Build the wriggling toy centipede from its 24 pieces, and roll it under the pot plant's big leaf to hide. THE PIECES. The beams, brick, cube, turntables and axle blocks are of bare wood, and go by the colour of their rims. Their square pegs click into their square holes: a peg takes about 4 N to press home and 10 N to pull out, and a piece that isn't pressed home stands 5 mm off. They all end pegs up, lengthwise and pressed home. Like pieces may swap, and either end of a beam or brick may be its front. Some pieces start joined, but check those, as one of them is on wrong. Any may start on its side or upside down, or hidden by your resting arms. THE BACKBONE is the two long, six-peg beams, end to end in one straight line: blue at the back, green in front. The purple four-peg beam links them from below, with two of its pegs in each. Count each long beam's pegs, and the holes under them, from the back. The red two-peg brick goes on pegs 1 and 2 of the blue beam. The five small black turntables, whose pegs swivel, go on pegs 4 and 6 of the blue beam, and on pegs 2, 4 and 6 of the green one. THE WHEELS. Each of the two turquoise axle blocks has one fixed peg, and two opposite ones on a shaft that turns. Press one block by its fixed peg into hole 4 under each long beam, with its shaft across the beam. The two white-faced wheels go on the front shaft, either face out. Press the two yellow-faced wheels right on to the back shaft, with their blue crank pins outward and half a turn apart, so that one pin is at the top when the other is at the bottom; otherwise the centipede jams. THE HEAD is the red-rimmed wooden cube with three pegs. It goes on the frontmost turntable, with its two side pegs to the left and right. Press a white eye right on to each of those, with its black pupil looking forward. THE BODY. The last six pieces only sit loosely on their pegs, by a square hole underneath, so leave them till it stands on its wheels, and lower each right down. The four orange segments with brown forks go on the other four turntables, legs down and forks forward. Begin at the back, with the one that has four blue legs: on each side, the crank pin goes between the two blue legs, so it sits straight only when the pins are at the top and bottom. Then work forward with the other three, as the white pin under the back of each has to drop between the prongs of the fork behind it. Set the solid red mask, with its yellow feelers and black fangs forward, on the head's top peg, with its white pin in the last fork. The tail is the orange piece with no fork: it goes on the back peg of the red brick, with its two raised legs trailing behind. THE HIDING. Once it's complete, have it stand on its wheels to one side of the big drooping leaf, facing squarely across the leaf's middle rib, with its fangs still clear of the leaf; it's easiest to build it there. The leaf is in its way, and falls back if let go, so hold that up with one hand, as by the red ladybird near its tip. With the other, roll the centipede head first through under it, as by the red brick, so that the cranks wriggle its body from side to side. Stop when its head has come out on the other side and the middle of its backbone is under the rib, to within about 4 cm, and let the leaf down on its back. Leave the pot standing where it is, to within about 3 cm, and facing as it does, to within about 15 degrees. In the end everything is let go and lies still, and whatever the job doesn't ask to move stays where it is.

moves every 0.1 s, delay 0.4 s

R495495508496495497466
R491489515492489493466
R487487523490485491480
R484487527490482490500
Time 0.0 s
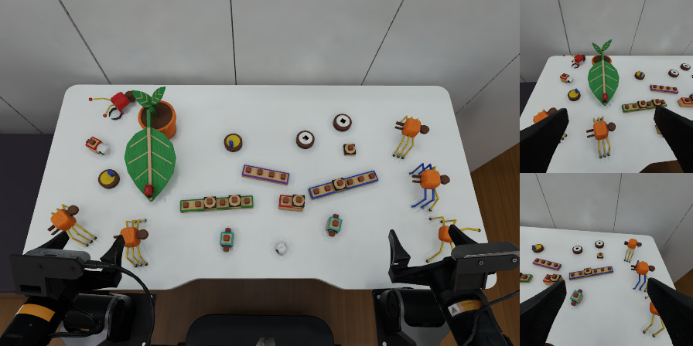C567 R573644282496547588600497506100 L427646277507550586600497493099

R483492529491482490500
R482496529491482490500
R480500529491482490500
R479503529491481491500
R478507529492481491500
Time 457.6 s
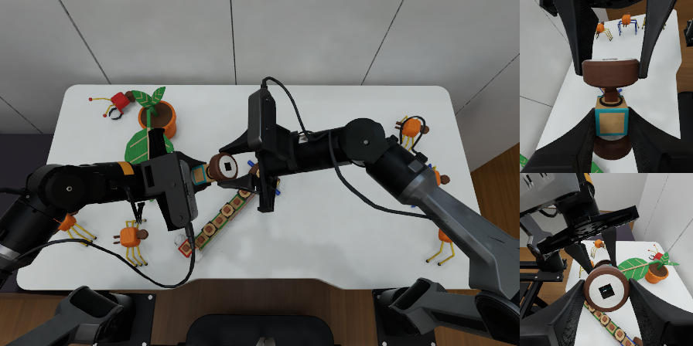C567 R485626303411546502502498600051 L477635305565565540522533408031

R501496500 L498500502
R501495500
R501495500
R501496500
R501497500
R501497500
R501497500
R501497500
R501497500
R501497500
R500498500
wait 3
R498501501499501500490
R496503501498502500490
R496503500
R497503501
R497503501
R497503500
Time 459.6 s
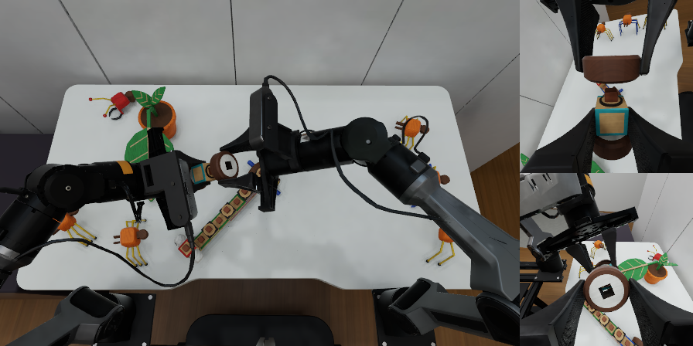C567 R485625303411546503502498600051 L477635305565565540522534408031

R497503500
R497503500
R498503501
R498503501
R498503501
R498503500
R498503500
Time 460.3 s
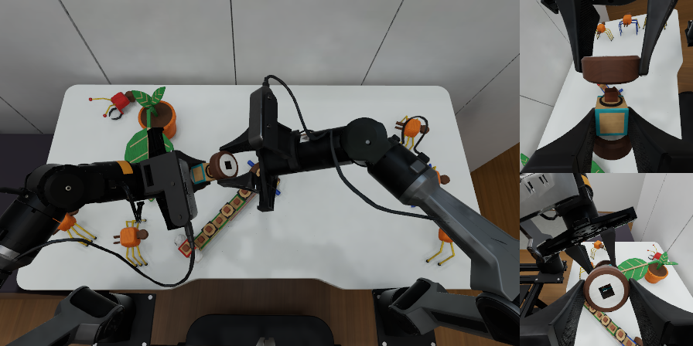C567 R485625303411546503503499600051 L477635305565565540522534408031

R498503500
R499503501
R499504501
R499503501
R499503501
R499503501
R499503501
R499503500
R499503500
R499503500
R500503500
R500503500
R500503500
R500503500
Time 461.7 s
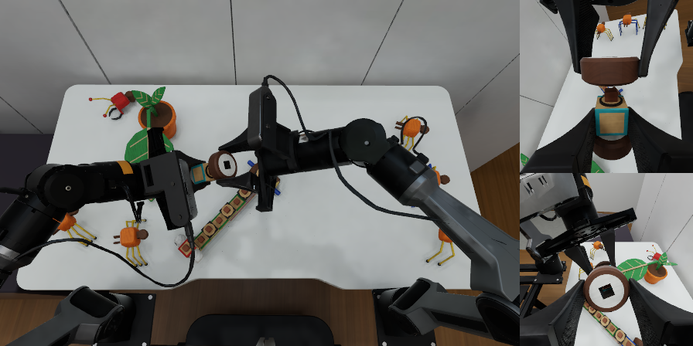C567 R485625303411546504503499600051 L477635305565565540522534408031

R500503500
R500503500
R500503500
R500502500
hold
hold
R498503500501500499490
R496505500501500498490
R496504499
R498502500
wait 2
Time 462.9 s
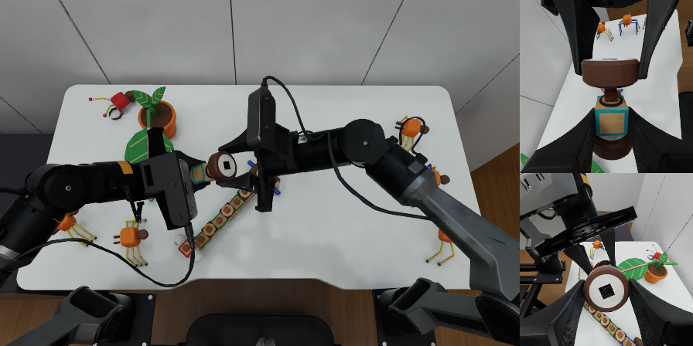C567 R484626303412546504503498600051 L477635305565565540522534408031

R499498500
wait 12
R500502501500500501490
R499503501500500502490
R499503501
R500503501
R501504500
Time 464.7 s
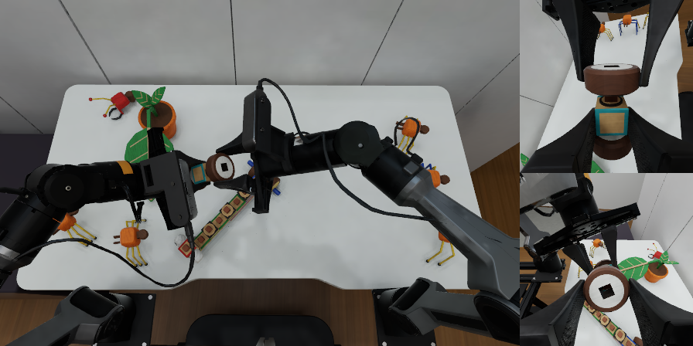C567 R483627303412547504503498600051 L477635305565565540522534408031

R501504500
R501504500
R501504500
R501504500
R501504500
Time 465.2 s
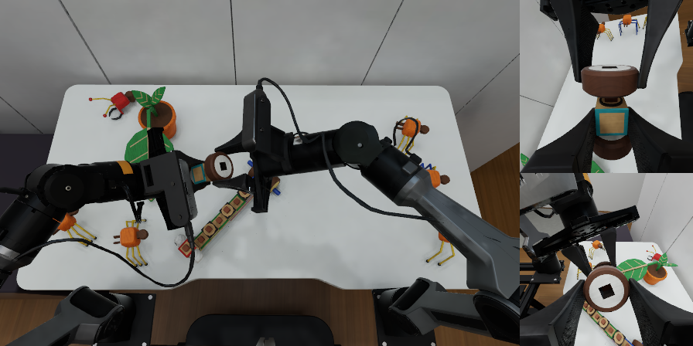C567 R483627303411546504503497600051 L477635305565565540522534408031

R501503500
hold
hold
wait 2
R502499500
R503498500
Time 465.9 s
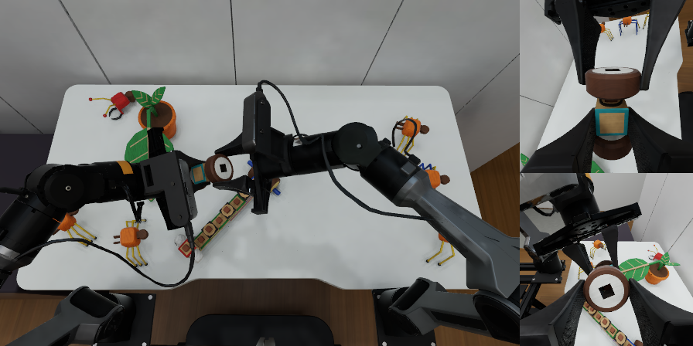C567 R483628303411546503503498600051 L477635305565565540522534408031

R504496500
R505496500
R506495499501499501490
R507494499
R506494497
R504494495
R502494495
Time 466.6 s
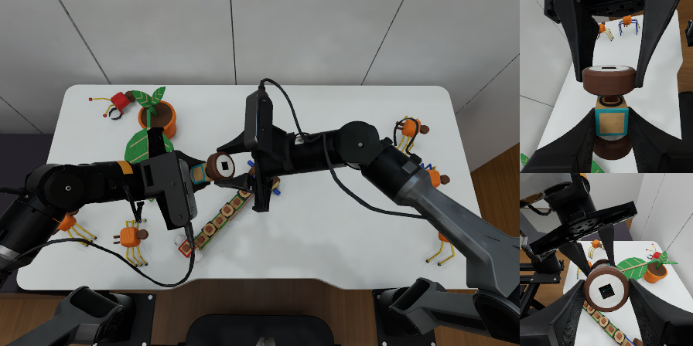C567 R484628305411546505504498600051 L477635305565565540522534408031

R501494495
R501494495
R502494495
R502494495
R501494495
R501494495
R501495495
R501494495
R501494496
R501495496
R501494495
R501494495
R501494496
R501494495
R501494495
R501494496
R501494495
R501494495
R501494495
R502494496
R501494496
R501495496
R501496497
R501496497
R501496498
